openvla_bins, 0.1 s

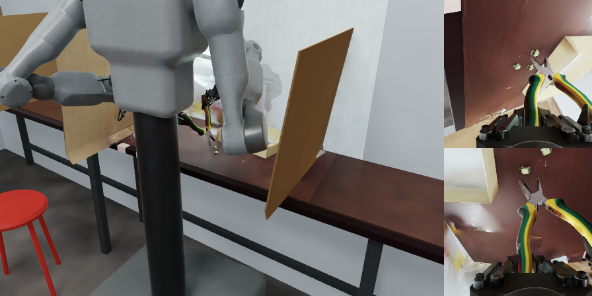R -63 -157 1448, -46 45 77, -67 40 -63, 22. L -121 -94 1389, 88 43 19, 24 -76 60, 21. Camera 604, 0 -92 -40

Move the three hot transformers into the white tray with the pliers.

129 130 129 128 128 128 0 129 130 129 128 128 128 0
